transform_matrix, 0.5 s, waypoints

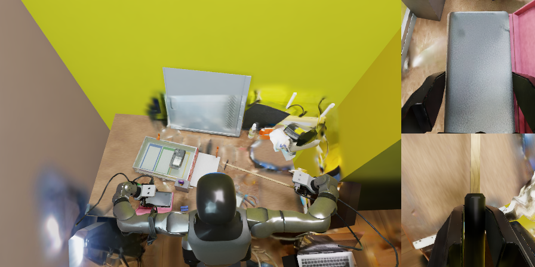R 159 -373 111, 15 31 -94, 90 -44 0, 18. L 163 272 43, -4 -59 -80, -100 9 -1, 66. Camera -143 41 1156, 50 1 -87, -3 -100 -2
right matrix: 0.411 0.900 0.147 0.159 0.845 -0.436 0.308 -0.373 0.341 -0.002 -0.940 0.111; gripper: 0.018
left matrix: -0.080 -0.996 -0.045 0.163 -0.800 0.091 -0.593 0.272 0.595 -0.012 -0.804 0.043; gripper: 0.066

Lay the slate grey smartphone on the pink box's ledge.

right matrix: 0.411 0.899 0.149 0.160 0.845 -0.437 0.307 -0.373 0.342 -0.001 -0.940 0.110; gripper: 0.000
left matrix: -0.092 -0.993 -0.071 0.156 -0.806 0.116 -0.580 0.272 0.585 0.004 -0.811 0.037; gripper: 0.025
